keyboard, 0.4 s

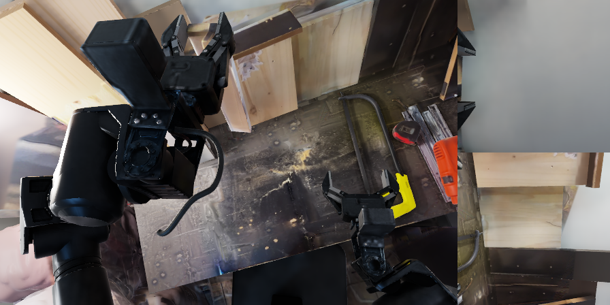R 155 628 85, 3 27 96, 100 -6 -1, 107. L -102 292 237, 12 20 97, 99 0 -13, 52. Camera 852, -21 96 20, 98 22 0

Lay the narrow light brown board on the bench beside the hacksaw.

R> a41 r7 w25 i11 e4 L> d43 f36 s6 e3 x41
